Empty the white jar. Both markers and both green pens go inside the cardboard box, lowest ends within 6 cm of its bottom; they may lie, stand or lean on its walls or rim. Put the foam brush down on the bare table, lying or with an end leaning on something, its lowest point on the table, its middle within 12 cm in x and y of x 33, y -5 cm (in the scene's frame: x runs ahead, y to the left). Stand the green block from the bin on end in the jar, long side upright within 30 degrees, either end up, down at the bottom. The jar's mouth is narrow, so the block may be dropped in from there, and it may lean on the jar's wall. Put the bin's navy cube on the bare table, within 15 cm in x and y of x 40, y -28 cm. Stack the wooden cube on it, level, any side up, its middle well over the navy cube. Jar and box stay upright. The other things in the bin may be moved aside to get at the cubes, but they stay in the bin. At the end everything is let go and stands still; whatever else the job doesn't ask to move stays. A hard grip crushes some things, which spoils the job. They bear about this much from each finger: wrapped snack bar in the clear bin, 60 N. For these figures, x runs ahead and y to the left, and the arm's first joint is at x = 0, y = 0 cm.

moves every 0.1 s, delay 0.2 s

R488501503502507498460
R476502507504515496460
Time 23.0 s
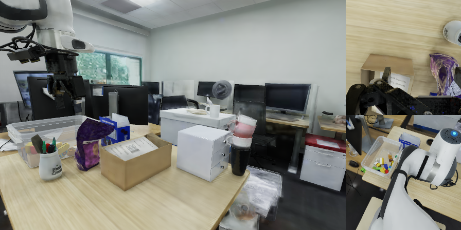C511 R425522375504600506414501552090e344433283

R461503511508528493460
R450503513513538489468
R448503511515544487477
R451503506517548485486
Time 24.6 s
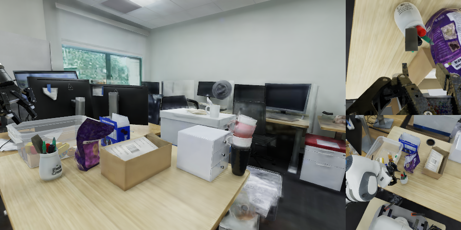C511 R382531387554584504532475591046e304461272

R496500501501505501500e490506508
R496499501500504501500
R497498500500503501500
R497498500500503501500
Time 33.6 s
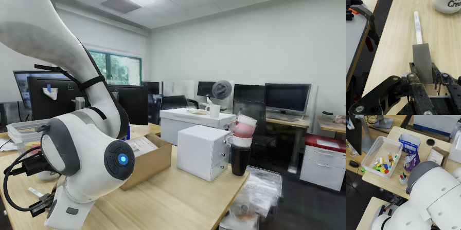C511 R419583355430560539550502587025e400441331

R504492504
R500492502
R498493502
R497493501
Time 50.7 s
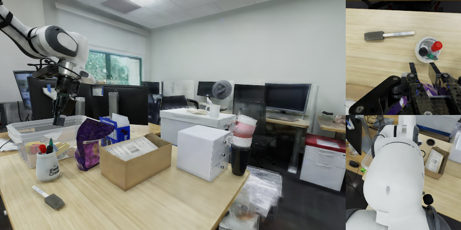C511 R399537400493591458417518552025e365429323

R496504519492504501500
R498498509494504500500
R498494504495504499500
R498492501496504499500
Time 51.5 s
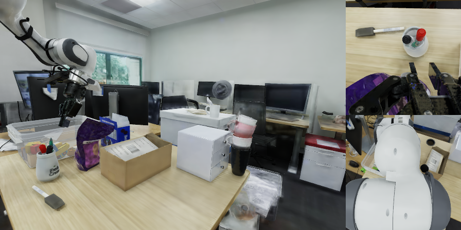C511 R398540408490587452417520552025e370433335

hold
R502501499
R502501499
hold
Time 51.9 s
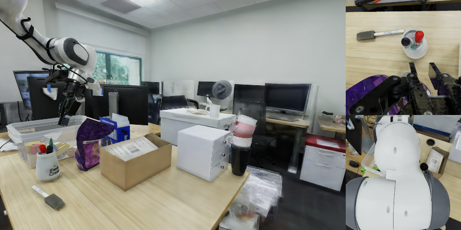C511 R397540408490586451418521554025e371433336

hold
hold
hold
hold
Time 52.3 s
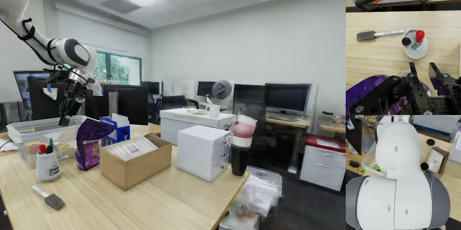C511 R397540408490586450419521554025e371434337

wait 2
R496505491
R492511483499499499500
R490517476
R488522473499499499500
R491522476
R494520480
R496517485502500497500
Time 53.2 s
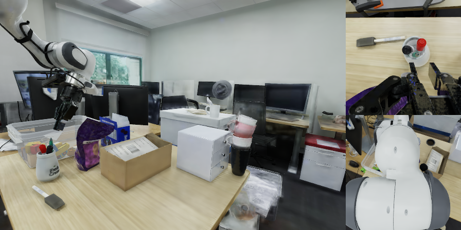C511 R395544403489584447418522553025e371433336

R497514488503500497500
R499510492503500497500
R500507495503500498500
R500504497503500498500
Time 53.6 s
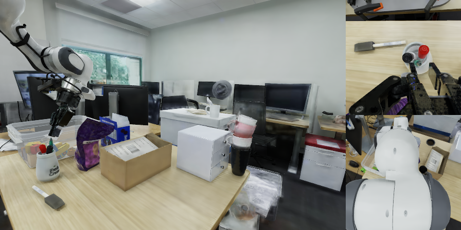C511 R393548399489584446418523552025e370433335

R501503498503500498500
R501503498503500498500
R501503498503500498500
R500508494503500498500
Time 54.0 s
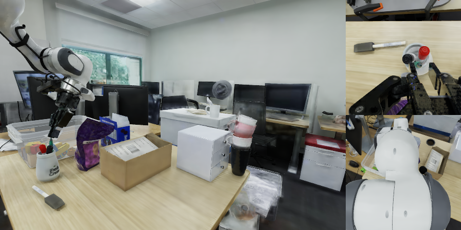C511 R393549399489584446418523552025e370433335

R499513490
R499514489
R500513490
R501508494
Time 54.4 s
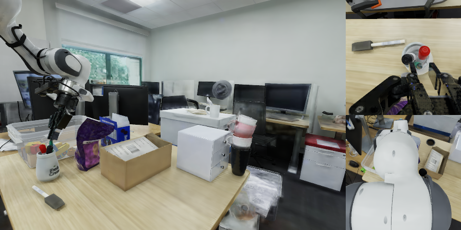C511 R393552397490585449418522553025e369432333

R502504497
R503501499
R503500500
R503500500500500499494
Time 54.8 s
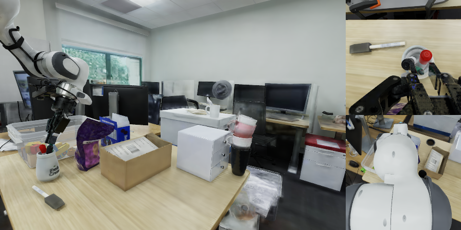C511 R392554396490585449418522553025e369432332

R502500500500500499494
R501501500499499499477
R500501500499499500481
R500501500499499500484
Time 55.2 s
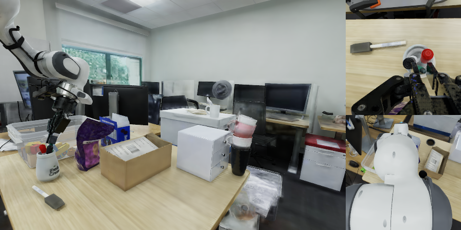C511 R393553396490586449419523554018e369432332

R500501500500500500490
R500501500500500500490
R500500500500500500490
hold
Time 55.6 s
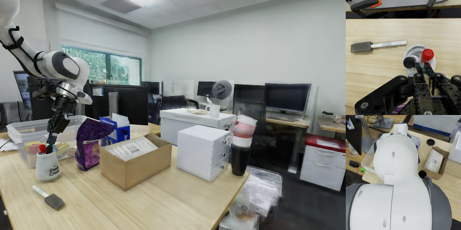C511 R393553396491586449418523553010e368432332

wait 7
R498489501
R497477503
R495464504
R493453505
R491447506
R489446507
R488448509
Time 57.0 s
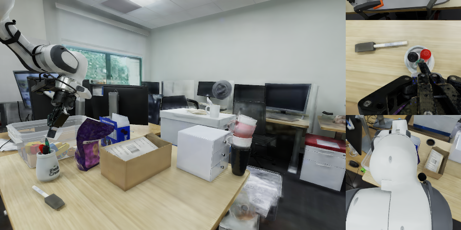C511 R393545397493586450418524553000e367431329

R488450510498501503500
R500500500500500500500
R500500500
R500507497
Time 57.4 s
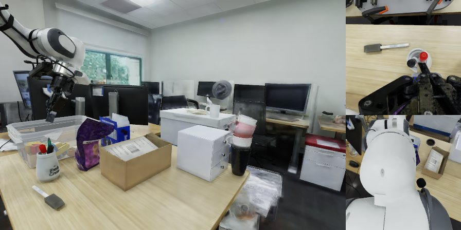C511 R392532399494587450418525552000e365430326

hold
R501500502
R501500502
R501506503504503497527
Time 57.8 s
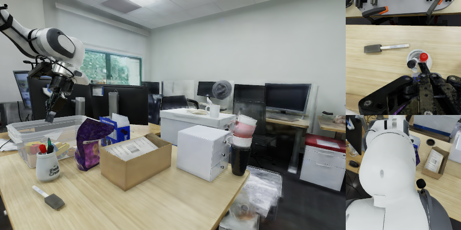C511 R392534398494586450418525552000e365430325

R501513504507505494527
R500518502511508491525
R498519498513509489515
R498516495512508489507
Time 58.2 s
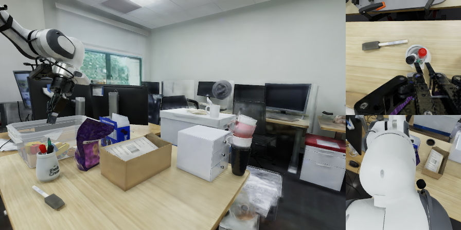C511 R392537400496589455422525557020e364429324

R497512493511507490500
R497509492509505492500
R497508492507504493500
R498505493504502495500
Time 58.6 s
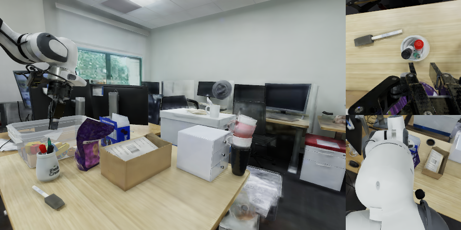C511 R392542401501594465429525566027e362428319

R498502495502501497500
R498500497
R498499498
R498499498
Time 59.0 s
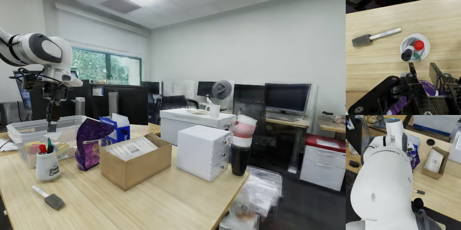C511 R392544399503595468431525568027e360428316

R498499498
R499499498
R500499498
hold
hold
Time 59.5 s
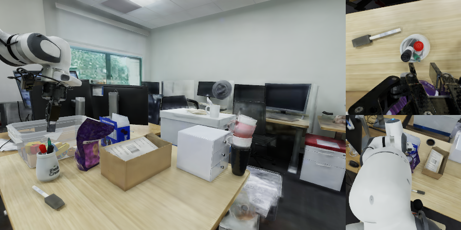C511 R392544399503595468431525568027e360428316

hold
hold
hold
hold
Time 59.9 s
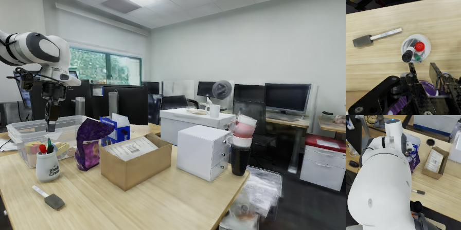C511 R392543399504595469432525568027e360428315

hold
R499508499
R499515497499500502500
R499518496
R500518496
R500513499
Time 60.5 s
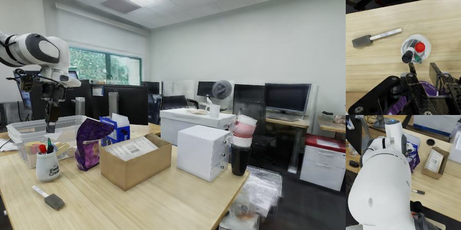C511 R392545398504595469432525568027e360428315

R500509501
R500505502
R500503502
R500502502
